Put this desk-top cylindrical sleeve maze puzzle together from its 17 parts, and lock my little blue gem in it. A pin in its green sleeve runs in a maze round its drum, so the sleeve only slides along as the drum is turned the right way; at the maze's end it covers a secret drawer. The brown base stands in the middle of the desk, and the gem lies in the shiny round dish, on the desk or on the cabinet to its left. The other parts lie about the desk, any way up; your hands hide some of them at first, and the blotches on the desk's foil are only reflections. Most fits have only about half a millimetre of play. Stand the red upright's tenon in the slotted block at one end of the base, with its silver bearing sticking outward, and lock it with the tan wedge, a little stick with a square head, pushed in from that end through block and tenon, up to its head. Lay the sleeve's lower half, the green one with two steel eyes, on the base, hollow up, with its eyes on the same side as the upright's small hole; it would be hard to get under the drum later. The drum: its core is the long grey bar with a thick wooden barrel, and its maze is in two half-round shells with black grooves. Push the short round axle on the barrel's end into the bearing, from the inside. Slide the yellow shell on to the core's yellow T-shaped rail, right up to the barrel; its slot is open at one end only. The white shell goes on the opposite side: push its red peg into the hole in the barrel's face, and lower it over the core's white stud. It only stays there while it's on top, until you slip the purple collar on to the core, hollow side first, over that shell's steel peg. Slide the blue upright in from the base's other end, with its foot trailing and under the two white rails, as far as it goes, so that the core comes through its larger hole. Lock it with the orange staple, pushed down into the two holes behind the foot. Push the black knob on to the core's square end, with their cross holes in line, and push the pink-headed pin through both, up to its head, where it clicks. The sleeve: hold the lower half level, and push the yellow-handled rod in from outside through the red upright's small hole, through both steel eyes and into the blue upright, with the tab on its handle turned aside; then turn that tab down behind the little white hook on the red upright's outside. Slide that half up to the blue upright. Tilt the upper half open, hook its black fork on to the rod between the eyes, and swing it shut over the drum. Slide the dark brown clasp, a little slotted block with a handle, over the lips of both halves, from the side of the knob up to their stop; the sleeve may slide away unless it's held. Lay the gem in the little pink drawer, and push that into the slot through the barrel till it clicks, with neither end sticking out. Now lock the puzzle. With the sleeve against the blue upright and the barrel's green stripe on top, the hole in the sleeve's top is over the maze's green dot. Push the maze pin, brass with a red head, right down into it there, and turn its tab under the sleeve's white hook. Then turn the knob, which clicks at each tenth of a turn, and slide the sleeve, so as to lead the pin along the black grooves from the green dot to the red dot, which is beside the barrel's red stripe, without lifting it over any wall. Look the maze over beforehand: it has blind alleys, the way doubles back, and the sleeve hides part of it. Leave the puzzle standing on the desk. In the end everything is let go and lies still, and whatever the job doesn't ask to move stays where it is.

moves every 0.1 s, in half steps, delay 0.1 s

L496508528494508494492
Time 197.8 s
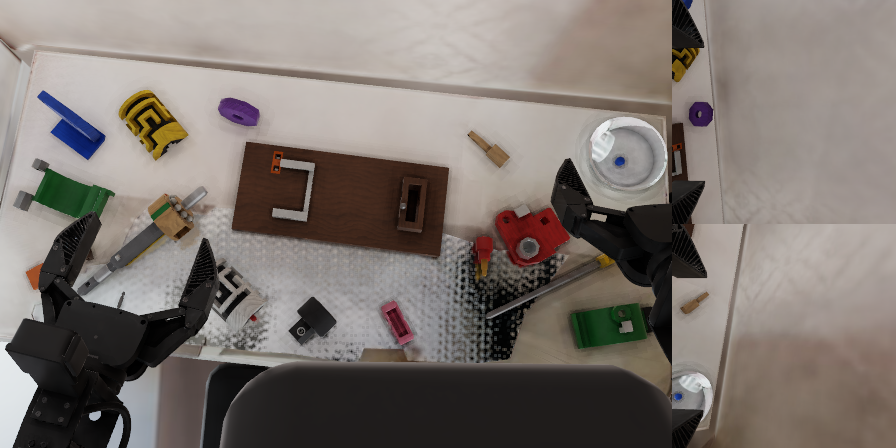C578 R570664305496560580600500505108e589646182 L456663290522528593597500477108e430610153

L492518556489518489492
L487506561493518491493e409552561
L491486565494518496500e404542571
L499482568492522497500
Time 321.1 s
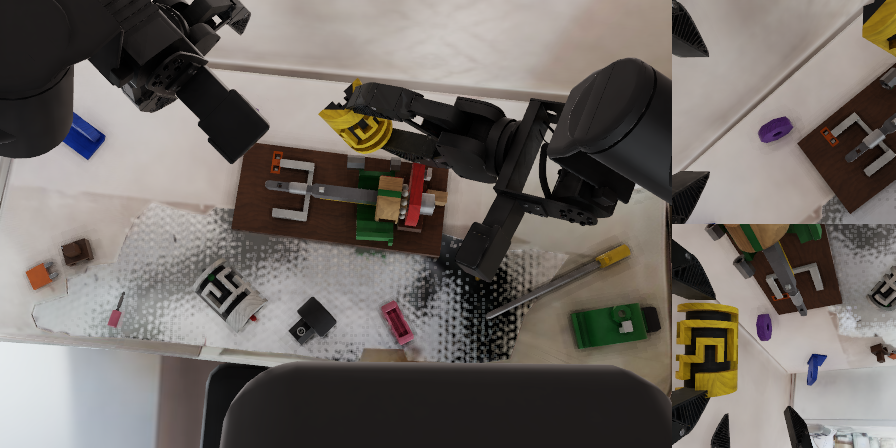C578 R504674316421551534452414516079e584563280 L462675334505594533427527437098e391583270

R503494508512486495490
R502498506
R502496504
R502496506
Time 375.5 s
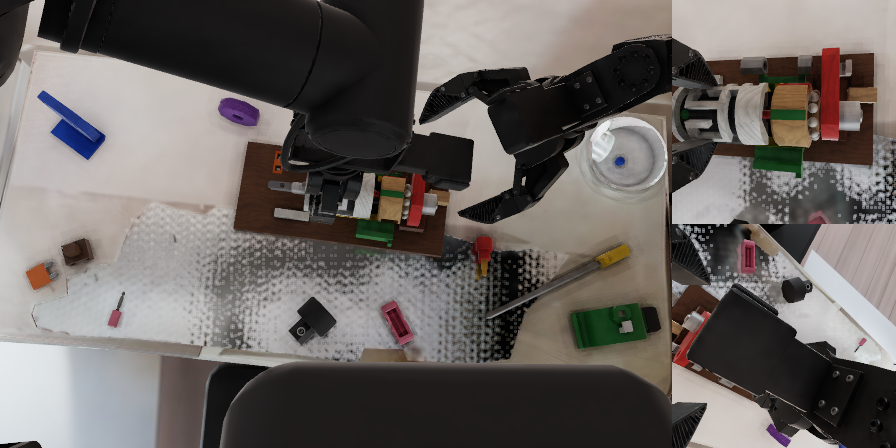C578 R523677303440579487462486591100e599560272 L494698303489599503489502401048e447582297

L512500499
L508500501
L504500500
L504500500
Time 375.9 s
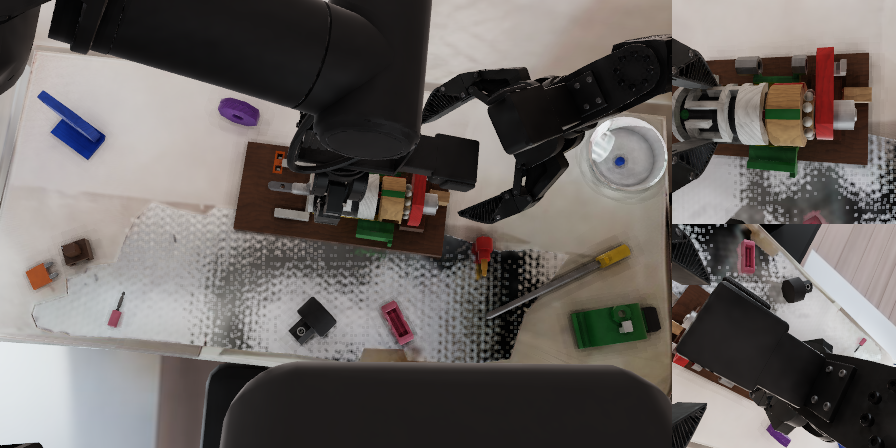C578 R523677303440579487462486591100e599560272 L495698302489599503489502401048e448582297

L504500500
L504500500
L504500500
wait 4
L504500500498502498490
L506502498496500496490
L502504498496500494490
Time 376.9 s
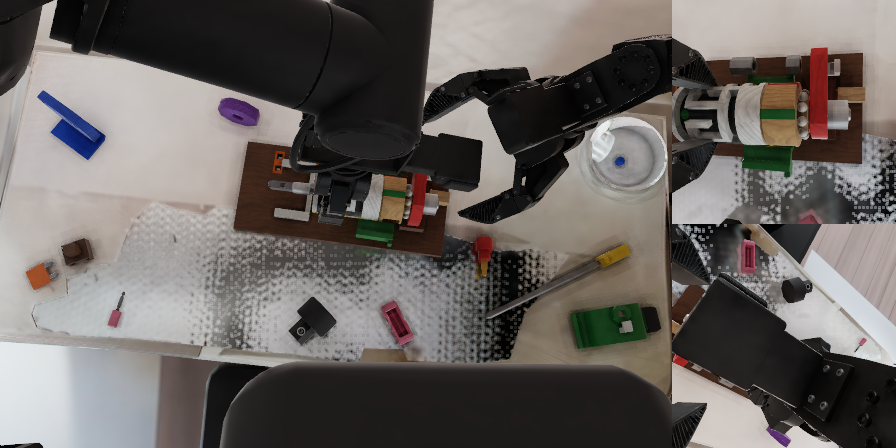C578 R523677303440579487462486591100e599560272 L497699302490599503488501401048e448582297

L500508500499500490490
L500508500499500490490e462516497
L500508498499500490490
L502504498499500492490
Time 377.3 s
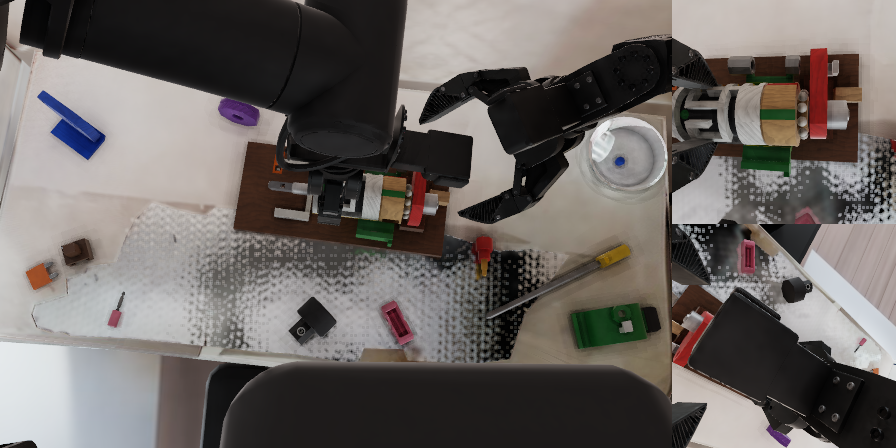C578 R523677303440579487462486591100e599560272 L496700302496600501488501401048e443584297

hold
hold
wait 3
L500500500
L500500500500500500523
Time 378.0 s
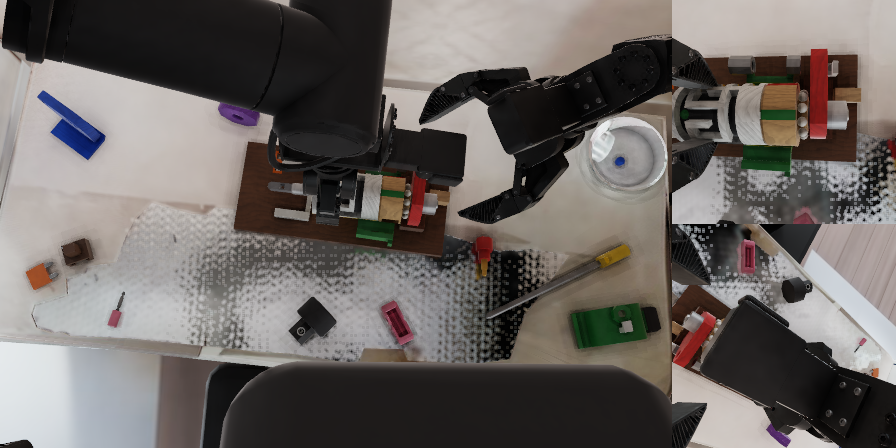C578 R523677303440579487462486591100e599560272 L496700302498600501489501401048e441585297

L502500500500500500523
L500500500500500500521
L496500498500500500510
L496500498
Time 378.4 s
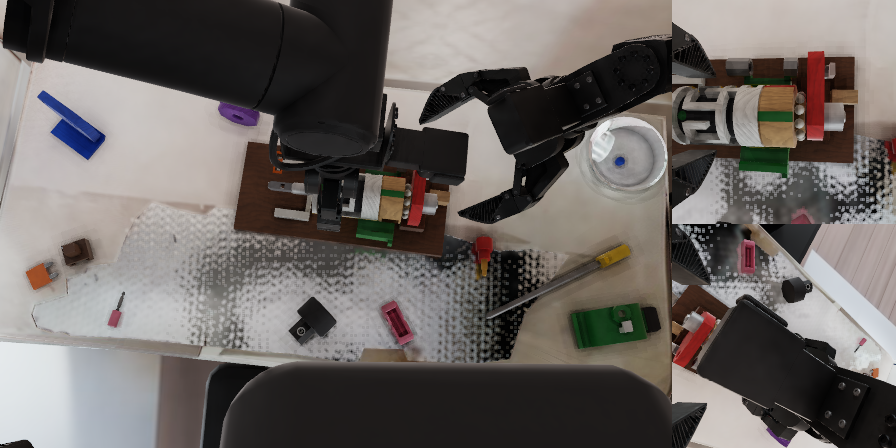C578 R523677303440579487462486591100e599560272 L497700303499600501489501401068e441585297

L496500496
L496500496
L496500496
L496500496
L496502498
L496502498
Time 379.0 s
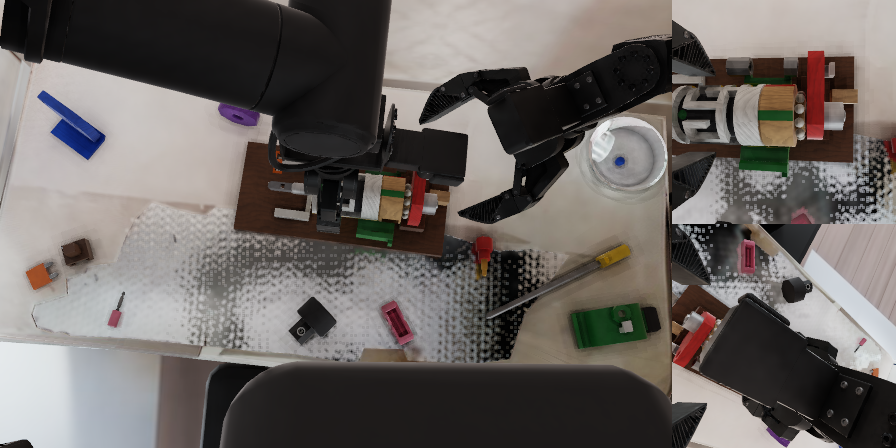C578 R523677303440579487462486591100e599560272 L497700302499600501489501401070e440584297

L496500498
L496500500
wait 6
L496460502500506502500
L494418504502512502500
L490436519506524500500
L482478523506536502500
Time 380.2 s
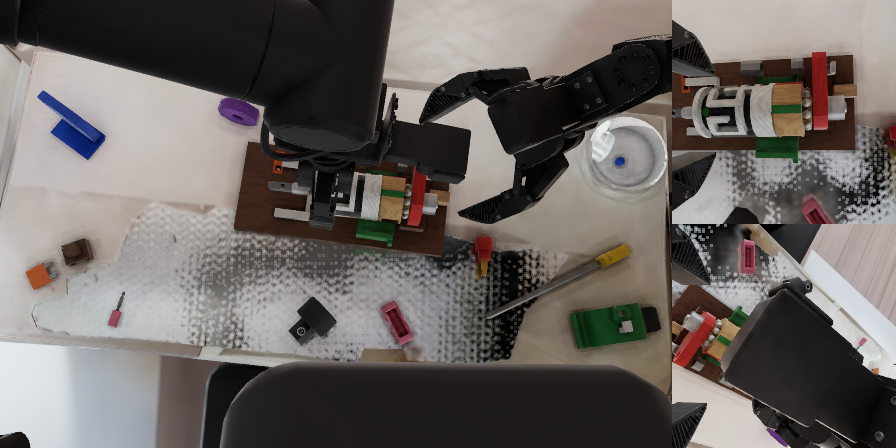C578 R523677303440579487462486591100e599560272 L496690304499600503479502402070e439577296

L471506516506538506500
L470508518506538504500
L471508516504538504500
L467508517506538506500
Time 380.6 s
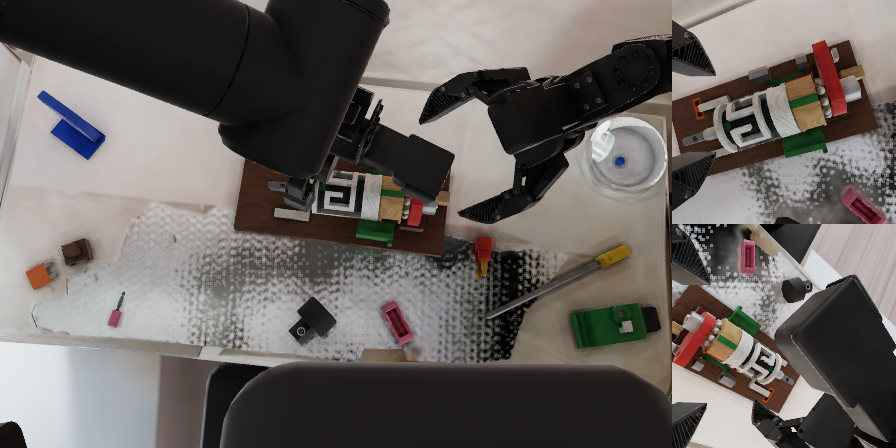C578 R523677303440579487462486591100e599560272 L492691307497600507456505411070e438570295

L468508518506538506500
L471510516504538504500
L468508520504538504500e485484493
L467508517506538506500e485486493
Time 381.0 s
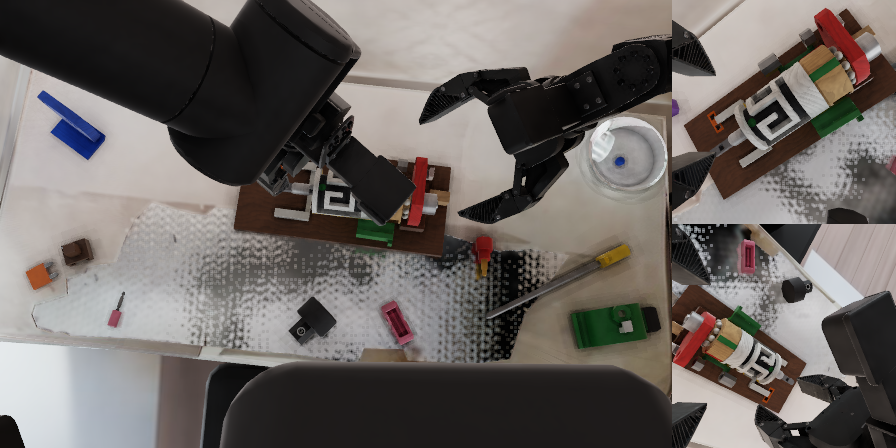C578 R523677303440579487462486591100e599560272 L487692312497599511432506427070e436565294

L468510518506536504500
L471510516504538504500
L468510520504538506500
L468508522506536506500
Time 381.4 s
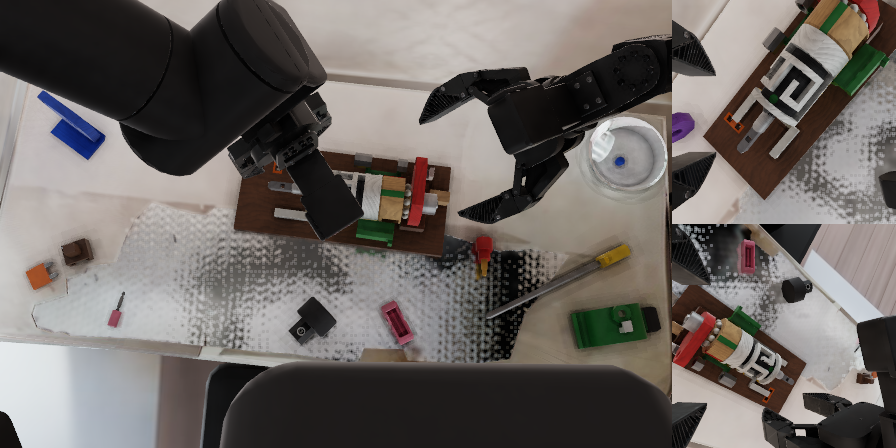C578 R523677303440579487462486591100e599560272 L482694315498599516414507449070e434562292

L468508522506536504500
L470508522506538504500e486496495
L470508522506538504500e484498497
L470510520504536504500
